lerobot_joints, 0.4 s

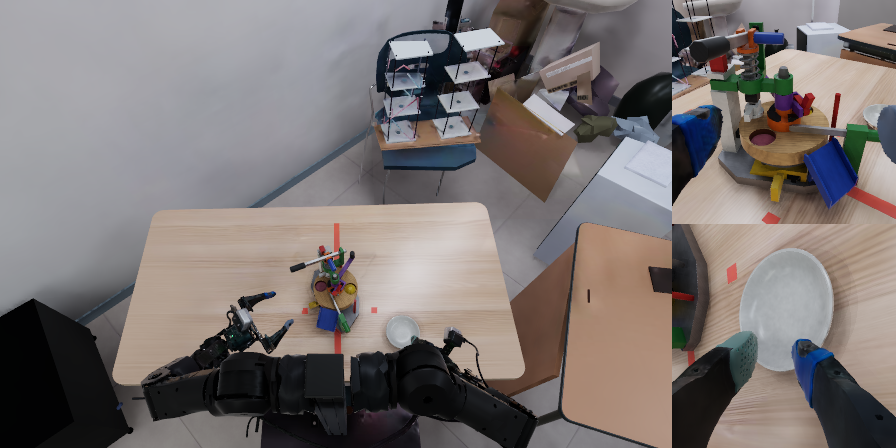R joints -35 55 -24 85 89 19 10, 174 -229 70, 71 35 -61, -18 -75 -64, 23. L joints -3 -62 54 78 -27 -22 -62, 235 139 204, 54 -84 6, -84 -54 -1, 83. Camera -131 -18 1224, 52 1 -86, -2 -100 -2
{"right_j1.pos": -35.3, "right_j2.pos": 55.3, "right_j3.pos": -23.7, "right_j4.pos": 84.6, "right_j5.pos": 89.0, "right_j6.pos": 19.3, "right_j7.pos": 10.3, "right_grip.pos": 24, "left_j1.pos": -2.9, "left_j2.pos": -61.8, "left_j3.pos": 54.4, "left_j4.pos": 78.1, "left_j5.pos": -26.7, "left_j6.pos": -21.8, "left_j7.pos": -62.4, "left_grip.pos": 90}

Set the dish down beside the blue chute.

{"right_j1.pos": -42.0, "right_j2.pos": 45.9, "right_j3.pos": -11.8, "right_j4.pos": 82.4, "right_j5.pos": 89.4, "right_j6.pos": 21.7, "right_j7.pos": 4.3, "right_grip.pos": 23, "left_j1.pos": -2.9, "left_j2.pos": -61.8, "left_j3.pos": 54.4, "left_j4.pos": 78.1, "left_j5.pos": -26.7, "left_j6.pos": -21.8, "left_j7.pos": -62.4, "left_grip.pos": 90}
